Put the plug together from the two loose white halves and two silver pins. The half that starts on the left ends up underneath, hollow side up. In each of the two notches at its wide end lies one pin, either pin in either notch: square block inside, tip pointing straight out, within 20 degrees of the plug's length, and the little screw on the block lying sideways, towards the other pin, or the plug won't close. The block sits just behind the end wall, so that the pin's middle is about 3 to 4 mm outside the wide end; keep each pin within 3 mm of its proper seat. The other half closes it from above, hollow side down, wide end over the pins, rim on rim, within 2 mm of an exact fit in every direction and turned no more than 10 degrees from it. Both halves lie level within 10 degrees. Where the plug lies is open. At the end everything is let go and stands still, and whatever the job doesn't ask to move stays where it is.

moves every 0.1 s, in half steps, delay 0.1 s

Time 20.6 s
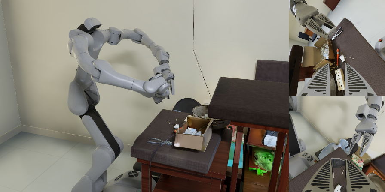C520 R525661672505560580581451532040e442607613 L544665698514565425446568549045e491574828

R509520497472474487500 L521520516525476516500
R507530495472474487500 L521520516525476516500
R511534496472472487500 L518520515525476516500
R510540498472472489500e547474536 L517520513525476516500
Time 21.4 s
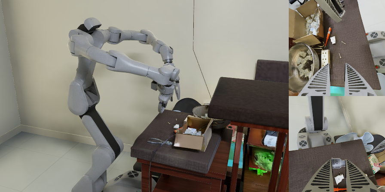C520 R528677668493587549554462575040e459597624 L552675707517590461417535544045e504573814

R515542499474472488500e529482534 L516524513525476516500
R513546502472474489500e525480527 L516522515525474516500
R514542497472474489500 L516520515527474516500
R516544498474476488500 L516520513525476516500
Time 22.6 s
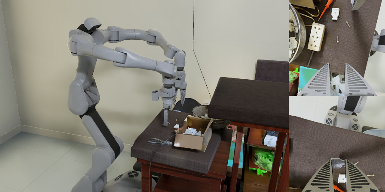C520 R534698665498600506515494599040e466596635 L558687715500600500402500520045e516568777

R502516499493494498500 L508488493
R499516498493494498500e503494503 L499496498
R499516498493494498500e502494499
R508506499494496496500
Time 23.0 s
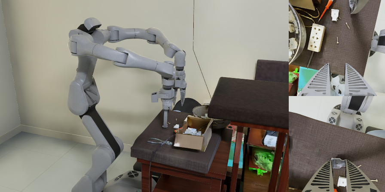C520 R533701665498600502511498599040e467596636 L558686714501600500402501520045e516566776

R506504500 Le498486490
R503502497 Le499486492
R502502495 L505496496
R503502497
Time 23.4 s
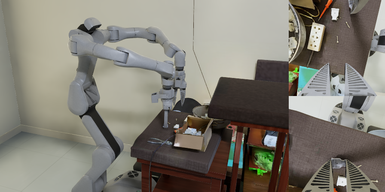C520 R534702665500600500509500600040e467595636 L558686715501600500402501519045e516564775

R503500497
hold
hold
hold
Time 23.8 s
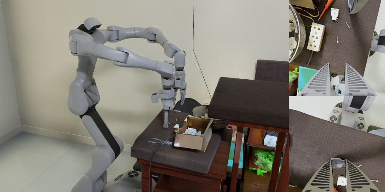C520 R534702665500600500509500600040e467595636 L558686715500600500402500520045e516564775

hold
R499504498
R499508498
R498510501
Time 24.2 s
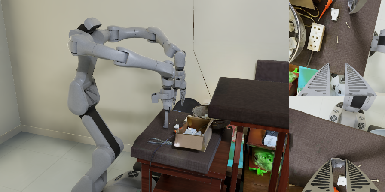C520 R535702664500600500509500600040e467595636 L558686715500600500402500519045e516564775

R498510501
R498508501
R496508501
R497506503
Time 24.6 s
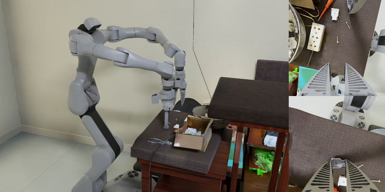C520 R535703664501600500509500600040e467596636 L558686715500600500402500519045e516564775

R497506503
R496504501
R496504501
R496504501
R497502503
R496502501
hold
R498500501501500502515 L498508488500500500495
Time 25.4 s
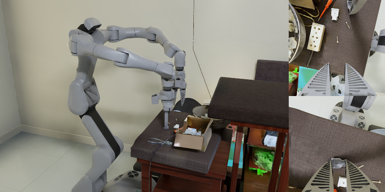C520 R535704664500600500509500600040e467596637 L558686715500600500402500519045e516564775

R498498501500500500515 L496516478500500500495
R499476503500498500510 L490524474500500500495
R500456500 L490526474501500502495
R489450476508506497500 L489526476501498502495
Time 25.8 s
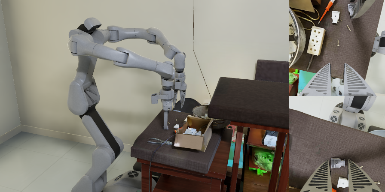C520 R534702664500600500509500600054e466595635 L558689711501600499402501520037e516566771

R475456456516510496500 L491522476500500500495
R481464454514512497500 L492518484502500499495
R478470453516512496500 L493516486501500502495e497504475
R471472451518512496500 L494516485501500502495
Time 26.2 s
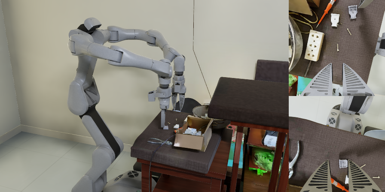C520 R529695657501600508514492599054e459591623 L557693706501600500402501519029e516569766

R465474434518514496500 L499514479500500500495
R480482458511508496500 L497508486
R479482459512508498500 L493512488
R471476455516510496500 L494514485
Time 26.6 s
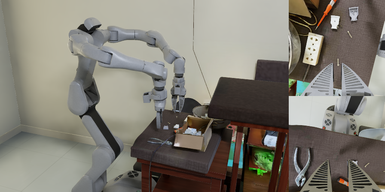C520 R523692649504598518521482596054e448590611 L556695704500600500402500519023e515570762

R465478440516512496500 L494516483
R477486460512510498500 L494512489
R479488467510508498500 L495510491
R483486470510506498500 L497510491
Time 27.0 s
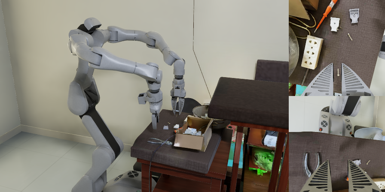C520 R517689640507596527527472592054e439590605 L556697701500600500402500519023e515571760

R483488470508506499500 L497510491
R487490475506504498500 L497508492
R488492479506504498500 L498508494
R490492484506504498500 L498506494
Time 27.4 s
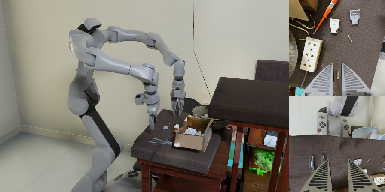C520 R514687636509595531530468590054e435590603 L555698700500600500402500519023e515572758

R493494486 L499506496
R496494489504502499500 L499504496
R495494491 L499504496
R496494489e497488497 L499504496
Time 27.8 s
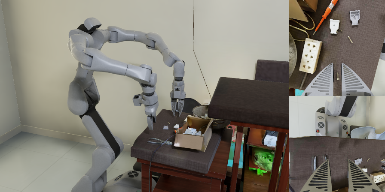C520 R512686633510593534532464588054e432590602 L555699699500600500402500519023e515573757

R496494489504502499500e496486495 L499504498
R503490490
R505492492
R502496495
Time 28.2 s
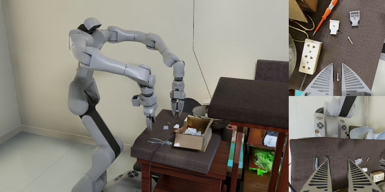C520 R511686632511593536533462587054e431589601 L555699698500600500402500519023e514573757

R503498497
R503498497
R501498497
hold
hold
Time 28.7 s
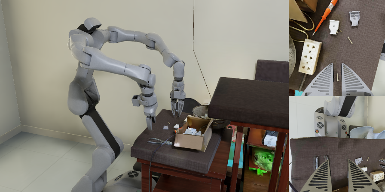C520 R512686632511593536533462587054e431589601 L555699698500600500402500519023e515573758

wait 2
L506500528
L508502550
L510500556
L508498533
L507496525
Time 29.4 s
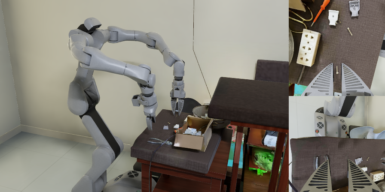C520 R512686631511593536533462587054e431589601 L556700706500600500402500519023e516573764

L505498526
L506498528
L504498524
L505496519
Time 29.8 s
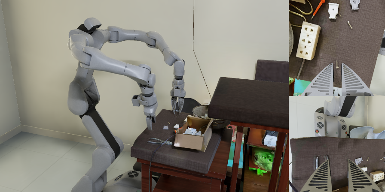C520 R512686632511593536533462587054e431589601 L557700711500600500402500519023e516572768

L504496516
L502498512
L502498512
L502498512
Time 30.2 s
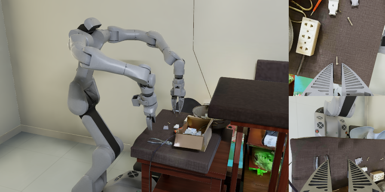C520 R512686632511593536533462587054e431589601 L557700714500600500402500519023e516571771

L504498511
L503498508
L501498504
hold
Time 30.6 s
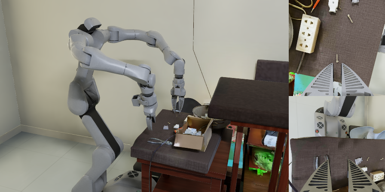C520 R512686632511593536533462587054e431589601 L557700716500600500402500519023e516571772

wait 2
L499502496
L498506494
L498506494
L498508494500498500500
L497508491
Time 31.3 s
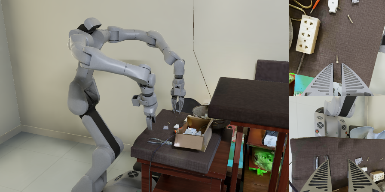C520 R512686632511593536533462587054e431589601 L557700715500600500402500519023e516571772

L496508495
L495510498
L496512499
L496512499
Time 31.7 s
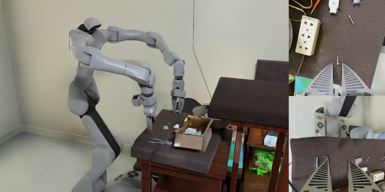C520 R512686632511593536533462587054e431589601 L558701714501600500402501519023e516572771

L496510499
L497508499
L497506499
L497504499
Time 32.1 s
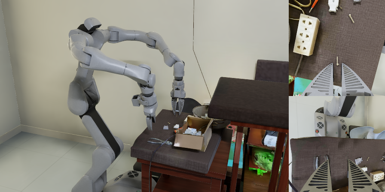C520 R512686632511593536533462587054e431589601 L557703714501600500402501519023e516573770

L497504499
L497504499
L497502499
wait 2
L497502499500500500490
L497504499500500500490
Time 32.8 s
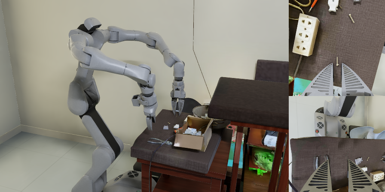C520 R512686632511593536533462587054e431589601 L557703714501600500402501519023e516574770

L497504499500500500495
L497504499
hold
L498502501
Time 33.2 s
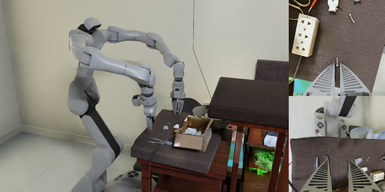C520 R512686632511593536533462587054e431589601 L557704714501600500402501519012e516574770

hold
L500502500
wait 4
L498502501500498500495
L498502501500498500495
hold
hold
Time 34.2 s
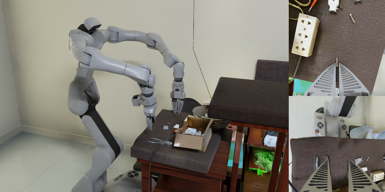C520 R512686631511593536533462587054e431589601 L557704714501600500402501518006e516574770

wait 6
L498480494
L493462488
L489466459498498501500
L481482437
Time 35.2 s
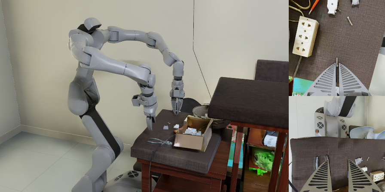C520 R512686631511593536533462587054e431589601 L555701712500600500402500517006e516573769

L478494435497498499500
L474500435497496499500
L473502433
L475502437498496501500
